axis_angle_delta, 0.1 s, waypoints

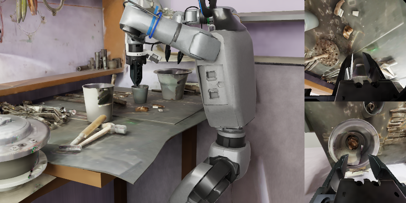R 293 -229 164, 13 9 -99, 99 -3 13, 50. L 264 77 113, 5 -5 -100, -82 56 -7, 24. Camera -367 951 272, 53 -82 -21, -84 -54 -1

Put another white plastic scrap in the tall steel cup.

right position: 0.0 0.0 0.0; rotation: -0.21 -0.17 0.96 0.4; gripper: 5.0
left position: -2.3 -5.3 -3.6; rotation: 0.43 0.37 -0.83 4.8; gripper: 2.8
